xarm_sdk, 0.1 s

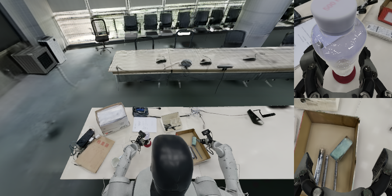R 450 -444 176, 73 32 -60, 38 -92 -2, 120. L 465 95 156, 71 -62 -34, -66 -75 0, 64. Camera -53 70 1305, 68 2 -73, 1 -100 -2
right.set_servo_cartesian([449.8, -444.2, 175.7, -178.3, -52.9, 21.1])
right.set_gripper_position(850)
left.set_servo_cartesian([464.6, 95.4, 156.4, 179.9, -70.1, -41.0])
left.set_gripper_position(450)

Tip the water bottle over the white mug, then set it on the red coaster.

left.set_servo_cartesian([465.8, 95.0, 156.8, 180.1, -70.3, -41.1])
left.set_gripper_position(164)
